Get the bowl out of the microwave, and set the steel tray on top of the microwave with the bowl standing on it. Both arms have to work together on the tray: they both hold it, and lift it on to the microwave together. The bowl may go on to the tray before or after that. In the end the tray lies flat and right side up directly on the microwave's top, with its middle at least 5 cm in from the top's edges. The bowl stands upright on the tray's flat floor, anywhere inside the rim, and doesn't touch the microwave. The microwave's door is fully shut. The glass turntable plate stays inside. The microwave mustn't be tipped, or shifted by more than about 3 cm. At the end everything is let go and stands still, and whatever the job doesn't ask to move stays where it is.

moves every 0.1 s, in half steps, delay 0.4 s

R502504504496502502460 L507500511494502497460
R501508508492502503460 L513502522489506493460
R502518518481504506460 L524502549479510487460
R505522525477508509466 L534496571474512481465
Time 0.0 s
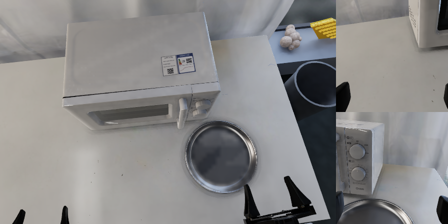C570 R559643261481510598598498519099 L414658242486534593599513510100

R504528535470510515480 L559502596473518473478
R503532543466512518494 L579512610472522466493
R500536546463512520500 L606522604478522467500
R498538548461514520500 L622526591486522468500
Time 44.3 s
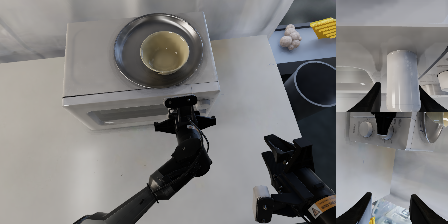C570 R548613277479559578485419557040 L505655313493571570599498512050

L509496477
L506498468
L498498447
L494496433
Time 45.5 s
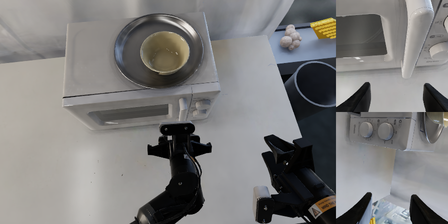C570 R548613277479559578485419557040 L501654294494570571600504505055

L495500491
L495500493
L497500494
L497500494
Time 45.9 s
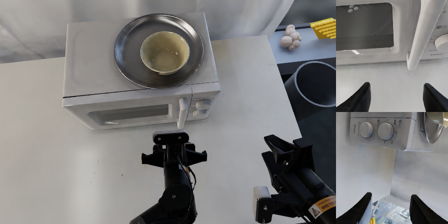C570 R548613277479559578485419557040 L499653289494570571600503506055

L497500496
L496500498
hold
hold
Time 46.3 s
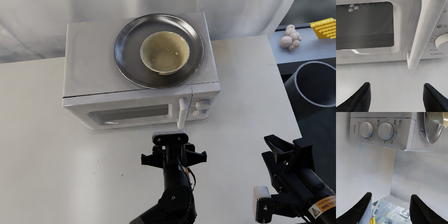C570 R548613277479559578485419557040 L499653289494570571600503506055

hold
hold
hold
hold
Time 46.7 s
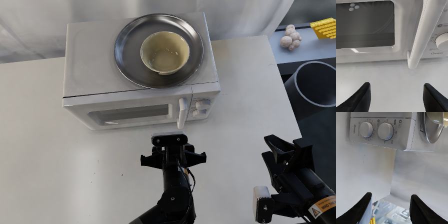C570 R548613277479559578485419557040 L498653288494570571600502506055

hold
hold
hold
hold
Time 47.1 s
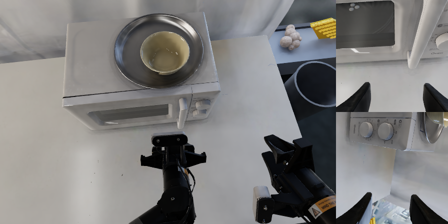C570 R548613277479559578485419557040 L498653288494570571600502506055

hold
hold
hold
hold
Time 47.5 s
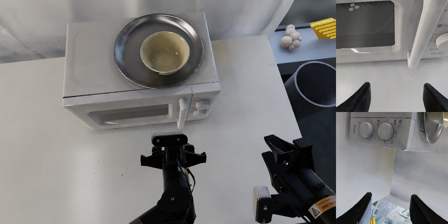C570 R548613277479559578485419557040 L498653288494570571600502506055

done
